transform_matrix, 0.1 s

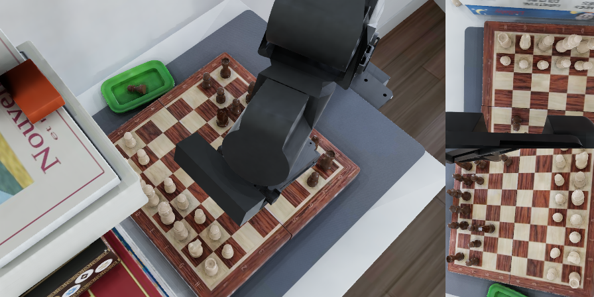R 250 93 80, 28 2 -96, 3 -100 -2, 21. Camera 438 209 573, -30 -34 -89, -75 66 -1
matrix: 0.961 0.027 0.277 0.250 0.022 -0.999 0.024 0.093 0.277 -0.017 -0.961 0.080; gripper: 0.021

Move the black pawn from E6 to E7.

matrix: 0.962 0.010 0.273 0.250 0.010 -1.000 0.002 0.092 0.273 0.001 -0.962 0.075
